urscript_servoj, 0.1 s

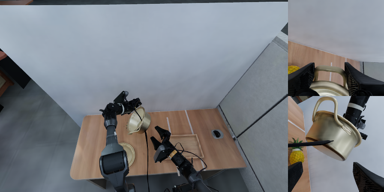R joints 7 60 -10 -33 -46 -47, 261 -6 217, 81 59 -5, 24 -25 94, 87. L joints 9 98 -81 -54 57 13, 444 94 241, 57 -58 -59, 9 -66 74, 52. Camera -72 59 936, 65 -1 -76, -3 -100 -1
servoj([0.1274, 1.0405, -0.1736, -0.5757, -0.8083, -0.8124]) # right
rq_move(13) # right
servoj([0.1547, 1.7083, -1.4098, -0.9399, 0.9986, 0.2201]) # left
rq_move(110) # left

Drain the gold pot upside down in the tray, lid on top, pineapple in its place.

servoj([0.1302, 0.9623, -0.0588, -0.6253, -0.9671, -0.7740]) # right
rq_move(5) # right
servoj([0.0494, 1.8338, -1.4175, -1.0771, 1.0145, 0.0938]) # left
rq_move(157) # left
